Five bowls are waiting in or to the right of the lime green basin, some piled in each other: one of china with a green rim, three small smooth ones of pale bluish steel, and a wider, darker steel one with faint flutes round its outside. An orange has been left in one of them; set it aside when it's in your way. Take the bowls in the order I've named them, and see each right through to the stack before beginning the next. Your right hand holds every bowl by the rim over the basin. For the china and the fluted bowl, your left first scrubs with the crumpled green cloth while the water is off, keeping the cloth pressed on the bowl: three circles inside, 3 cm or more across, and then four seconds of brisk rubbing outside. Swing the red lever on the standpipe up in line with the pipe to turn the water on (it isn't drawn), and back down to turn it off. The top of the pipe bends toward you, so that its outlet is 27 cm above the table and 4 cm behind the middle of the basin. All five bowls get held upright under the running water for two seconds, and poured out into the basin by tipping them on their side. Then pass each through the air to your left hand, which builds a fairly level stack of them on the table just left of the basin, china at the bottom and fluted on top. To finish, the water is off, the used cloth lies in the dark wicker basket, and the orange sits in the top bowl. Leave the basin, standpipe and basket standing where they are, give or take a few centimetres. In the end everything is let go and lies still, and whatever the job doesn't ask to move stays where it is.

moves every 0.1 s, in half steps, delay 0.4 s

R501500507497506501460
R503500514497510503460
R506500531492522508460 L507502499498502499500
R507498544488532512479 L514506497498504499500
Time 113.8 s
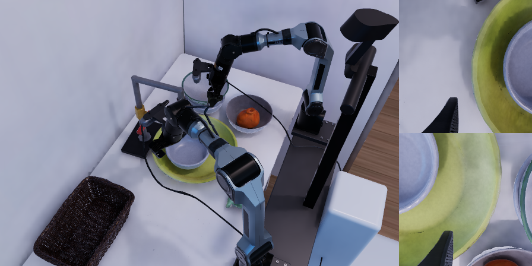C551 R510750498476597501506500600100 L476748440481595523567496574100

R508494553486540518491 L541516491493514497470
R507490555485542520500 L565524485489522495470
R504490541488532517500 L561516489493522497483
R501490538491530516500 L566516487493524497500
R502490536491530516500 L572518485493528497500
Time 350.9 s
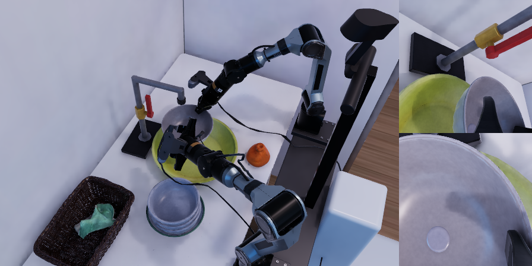C551 R498764491449586501548527583006 L480732437448546572527429565049

R496500498 L553510464452508469500
L552512470453510467500
L552516475451512466500
L549518477455514468500
L546516478456514470500
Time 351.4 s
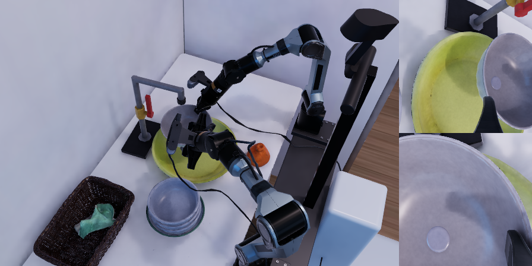C551 R498764491449586501548527584006 L490730432460571558521445581049

L535516480466510477500
L524516480474506480500
L512516481484502487500
L505514483489500491500
L500514485492498494500
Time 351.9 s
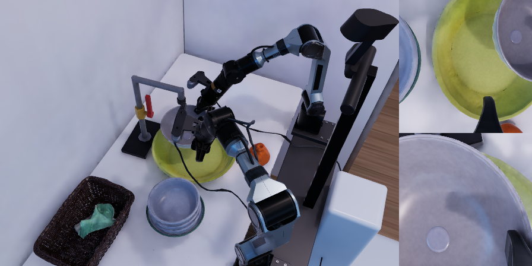C551 R498764491449586501548527584006 L500729431479589541523464591049

L499514487492498494500
R500498500499498502496 L499514487492496494500
R502498501501496503496 L499514487492496494500
R504494500507486509496 L498510488493496495500
R512492498512478514496 L498508490495498496500
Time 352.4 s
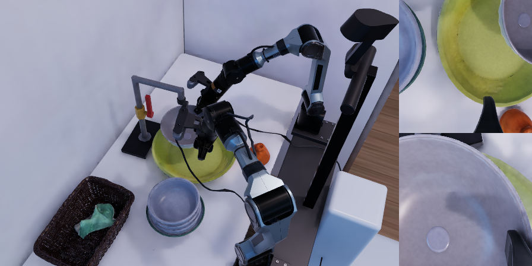C551 R498764491449586501548527584006 L502729430483592536524468592049

R516486498518470519496 L498504495
R514480497521466522496 L497502497
R512476497524464525496
R511474496526464526496
R509474495528464527496
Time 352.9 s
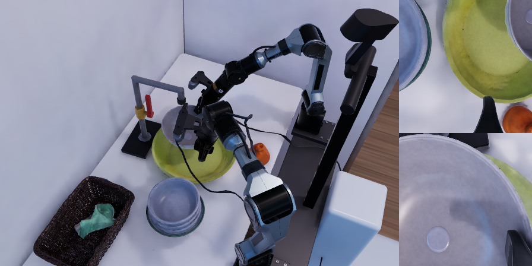C551 R498763490444583500539526588006 L503731429486593533523471593049

R507474494528466527496
R507472494529466528496
R505470493530468530496
R505468493532468531496
R504468491532470531496
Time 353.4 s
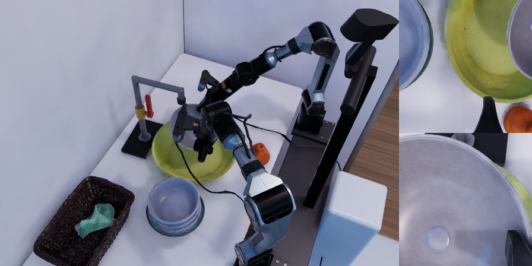C551 R499759489432573497513516598006 L503731429486594532523471593049

R505468489533472529496
R505466489533474529496
R506466487533476529496
R504466485532476531496
R507466483534478532496
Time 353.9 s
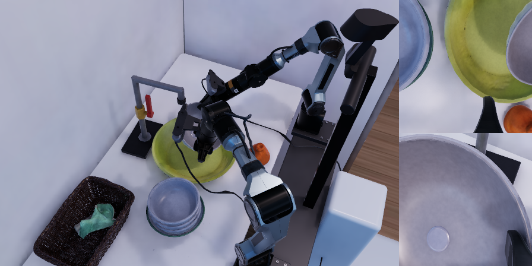C551 R500753487420559493488496599006 L502731429486594532523471593049

R507466483534478532496
R510464482535480530496
R510466482535480530496
R511466479537482531496
R513468480536482533496
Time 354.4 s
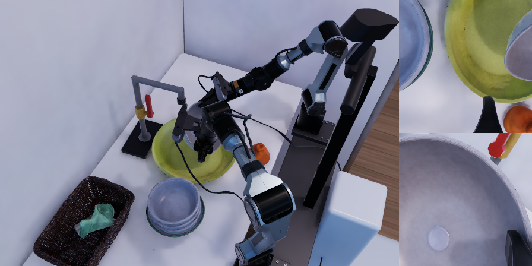C551 R500748484411544489474469591006 L502731429486594532523471593049

R514470478538484534496
R515470480537486531496
R516472478537486531496
R518474479537488531496
R518478477537488531496
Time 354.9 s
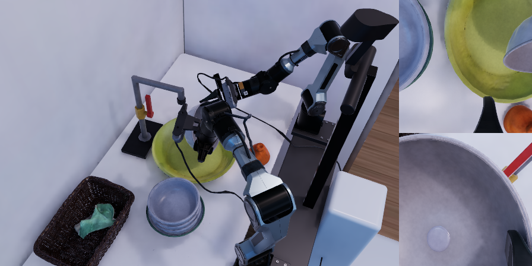C551 R501741479405527484470439574006 L502731429486594532523471593049

R518482479536490528496
R514490487528494521496
R511496489523496517496
R510498491520498515496
R513500490520498515496
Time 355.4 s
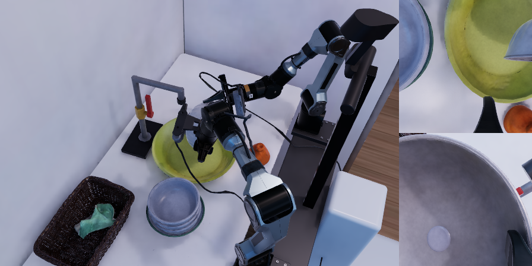C551 R504736474403512478478419555006 L502731429486594532523471593049

R512500492517498512496
R511502496516498509496
R509502495514498508496
R508504497510500507496
R505506498506500502496
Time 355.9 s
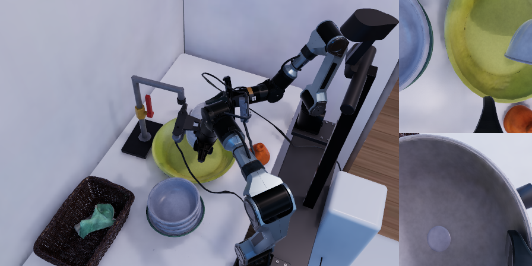C551 R506734471403504475486409540006 L502731429486594532523471593049

R504508502
R503508503
R503508503
R503508503
R503506503
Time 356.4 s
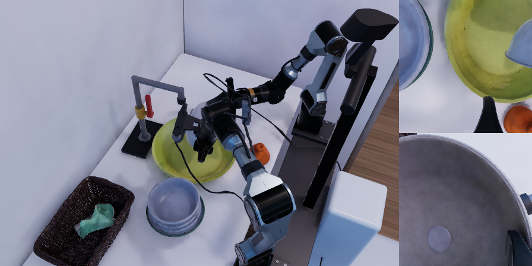C551 R507733470403500474490406533006 L502731429486594532523471593049

R501504503
hold
hold
hold
R499500502496500498496
R496502505492500494496
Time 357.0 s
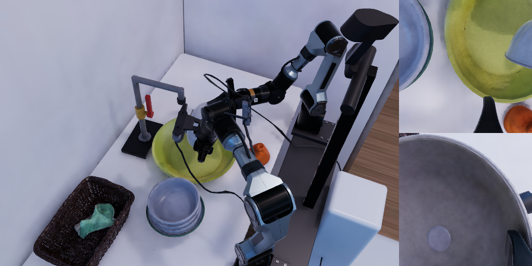C551 R507734470403501474490406533006 L502731429486594532523471593049

R490504509480502487496
R485508511470502478496
R479508513464504473496
R477506514460506472496
R477504514460506472496
R478504515458508471496
R481508514461508470496
R482508512461510470496
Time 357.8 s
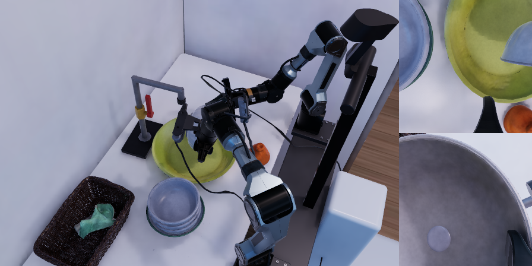C551 R505737471403509476480415548006 L502731429486594532523471593049

R485510511461512470496
R486510512461512470496
R489512511461514468496
R490514509463516469496
R492516508464516467496
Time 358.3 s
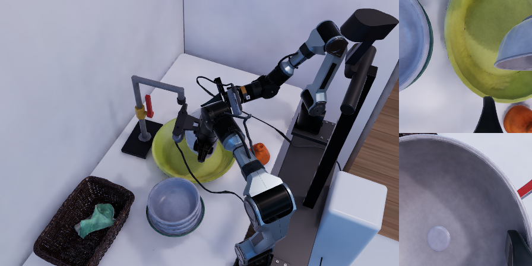C551 R502741474405523478468436570006 L502731429486594532523471593049

R492518508466518468496
R496520505466520468496
R498522506467520466496
R501524503467522466496
R504524502467524464496
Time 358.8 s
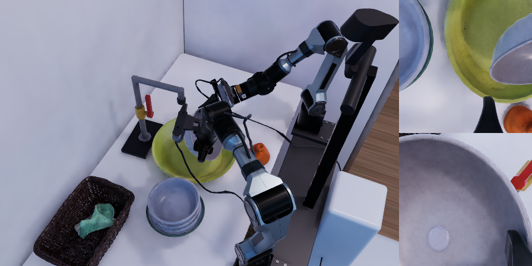C551 R500745475410538479465464587006 L502731429486594532523471593049

R507522499469526465496
R511522496469528465496
R514520493471528466496
R517520492471530466496
R518518488473532467496
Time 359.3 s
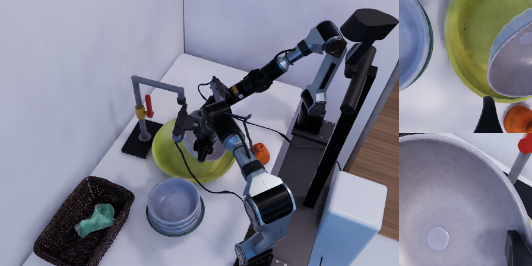C551 R501750475417553482474491596006 L502731429486594532523471593049

R520514489475534467496
R522512490478536469496
R522510490481536468496
R525508487483538469496
R524504489486536472496
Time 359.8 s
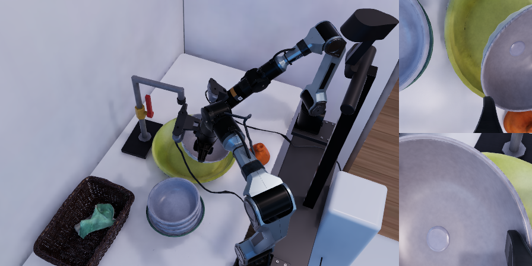C551 R504755473429569486497517598006 L502731429486594532523471593049

R518500493491530481496
R515498496496524485496
R512498497497522488496
R512496497497522488496
R512496497498520488496
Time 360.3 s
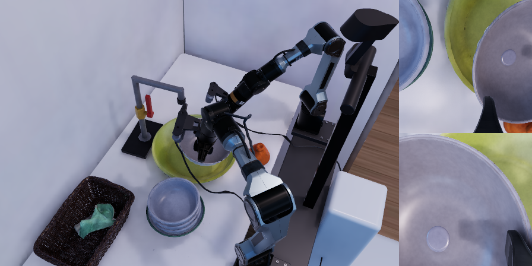C551 R509757470440579491521527594006 L502731429486594532523471593049

R512494498500518489496
R512494498499518491496
R507494503501514494496
R502494505502508496496
R499494508505504498496
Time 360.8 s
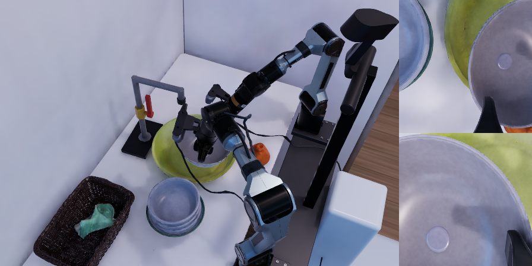C551 R512757467445584495536529588006 L502731429486594532523471593049

R499494508
R499494508
R499494508
R499496506
R500498504
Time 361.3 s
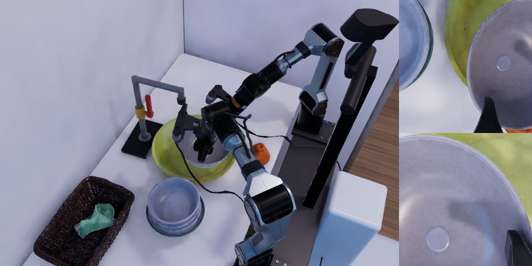C551 R513757466448585497543529586006 L502731429486594532523471593049

hold
hold
hold
hold
L498516499
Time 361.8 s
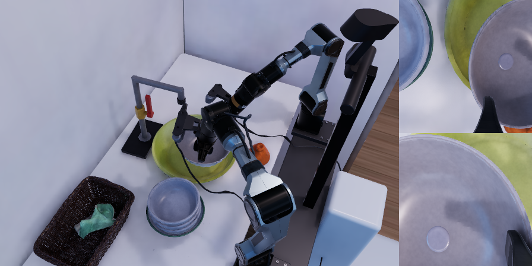C551 R513757467448585499543527586006 L502731429486594532523471593049

L494532498503500499500
L490558493503502497500
L488576493
L488574493505502498500
L489564495505502498500
L491554501506502501500
L492544503
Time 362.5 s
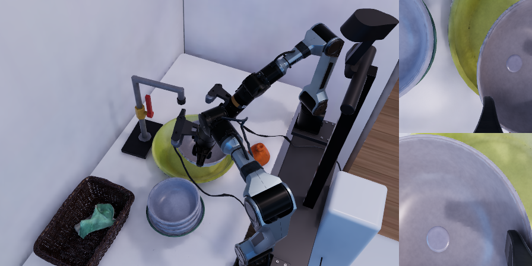C551 R513757467448585499543527586006 L501737428488594532522471593049

L494540504
L495534502503500499500
L497526501
L498522504
L498522504
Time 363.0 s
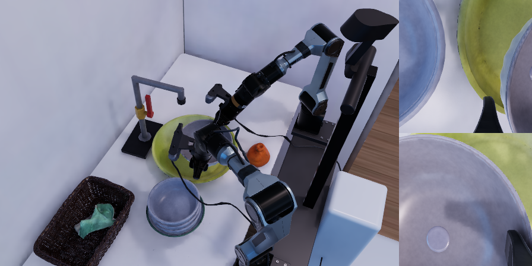C551 R513757467448585500543527586006 L500750427489593534523469592049

L498524504
L498524504
L498522504
L498518504500500500460
L501512503500500500460
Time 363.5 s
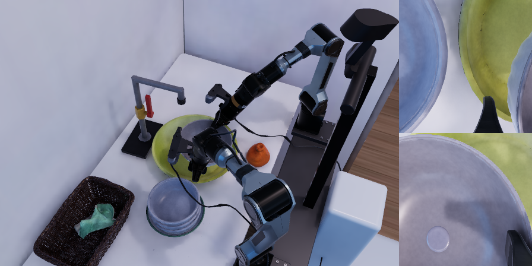C551 R513757467448585500543527586006 L499754428490593535523468592049

L502510501500500500465
L503508499500500500484
L503506499
L501506498
L501506498
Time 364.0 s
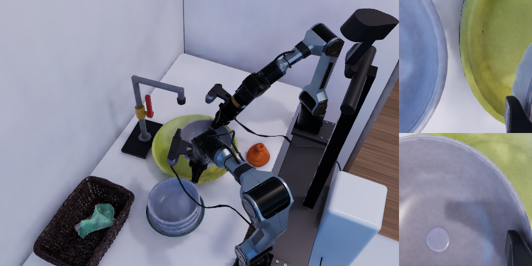C551 R513757467448585500544527586006 L498756428489593535522468592009

L501506498
L501506498
L501504498
L501504498
hold
hold
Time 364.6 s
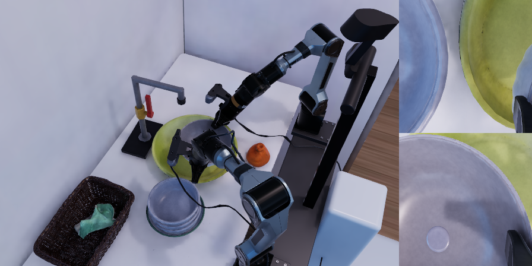C551 R513757467448586500544527586006 L498757428489593536522467592002

R498498499497500501538
R498498499497500501538
R500498500497500501528
R502500501500500500508 L498490504
R503502503 L498490504
R503504503 L498490504
R503504503 L498490504
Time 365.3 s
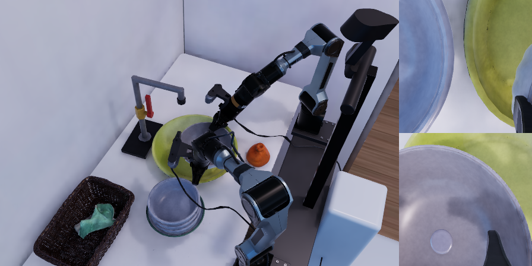C551 R512757467448585499543528586038 L499759428490593534522469592002

R503502503 L498490504
R502502501 L498492504
R504492506 L499494502
R505480509
R506460518500502500500 L497492492
R504442526497504503500 L494490484
R494446530492508509500 L482478460503496503498
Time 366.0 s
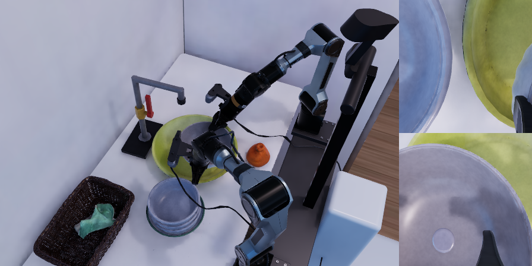C551 R512756467447585498543528586042 L499758428490593535522468592002

R485460530489512515500 L473470441503492503498
R480476526489512515500 L476474440503492503498
R475488522486512518500 L478478434502490501498
R473496523483512519500 L481480429502490501498
R470498524482512523500 L477478421502488501498
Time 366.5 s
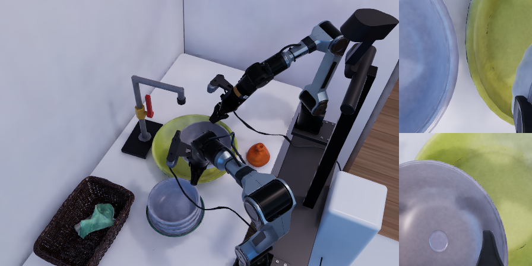C551 R512748470444583497543532584042 L497755425488593536523468592002

R475498518486510518500 L486486442500492500498
R475496518486510518460 L487490440501490498498
R472496520485510520460 L485492433499486497498
R466496523482512523473 L482490420499482497498
R476498516487508516493 L488496441499488497498
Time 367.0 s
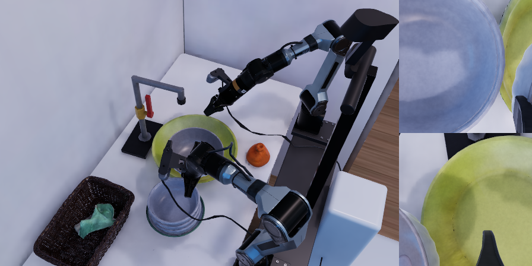C551 R507745475433574493545547576042 L490747410481591536517467593002

R474498515485508515500 L490500441500488496498
R471502518484506517500 L487502434499484493498
R465504522481508520500 L485502419499480493498
R472508514484506513500 L490502441499484493498
R465506515478508517500 L492504442499486491498
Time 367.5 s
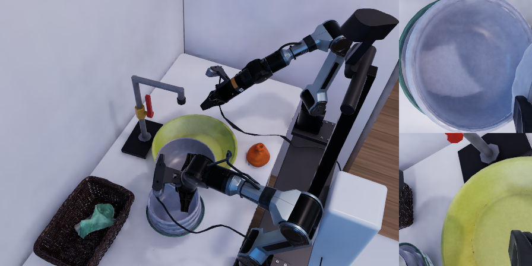C551 R502744478424564491542559568000 L487745398477591534509468594002

R456504520473508521500 L491506435500482489498
R463506519475506518500 L490504448501486492498
R460504518472506520500 L494504467503490493498
R454502517468504523500 L496504483505494493498
R444502519465502526500 L499506493505496493498
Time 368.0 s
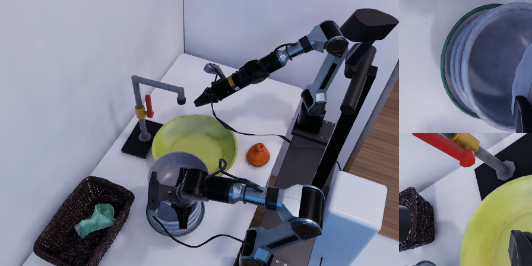C551 R495743482415551488535573558000 L484745382477593528496470595002

R441500520460500528500 L498506499504498495498
R442498519459496530500 L498506504
R439492515461494531500 L498506504
R457490510473494523500 L498506504502498494498
R462488508475494522500 L498506504502498494498
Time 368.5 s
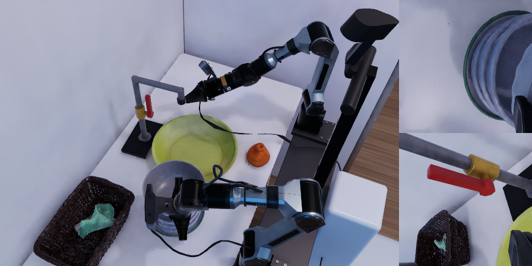C551 R486743485408535482525588541000 L483744377476593527491470595002

R463490506476492520500 L499504502
R463492506476492520500 L501504503
R467494506477492518500
R473494506480492515500
R476494505483492514500
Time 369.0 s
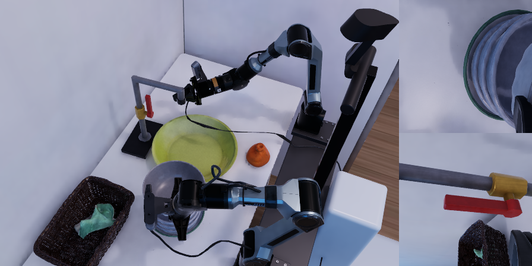C551 R477743488404515474509597521000 L483745377478593528491470595002

R478494506486494513500
R482496506488494512500
R483498504488494512500
R483498504486494512500
R488498503490496509500
